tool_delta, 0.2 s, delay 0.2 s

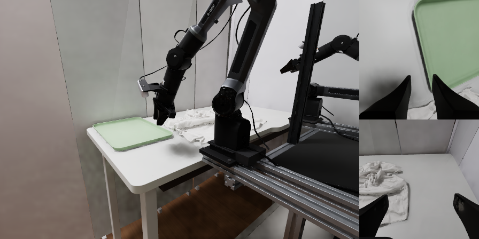R 561 -3 940, -50 49 71, 82 -1 58, 100. L -77 169 609, -34 91 23, -37 -35 86, 30. Camera 279, 0 27 96, 100 0 0

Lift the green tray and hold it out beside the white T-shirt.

L512508521503499484496
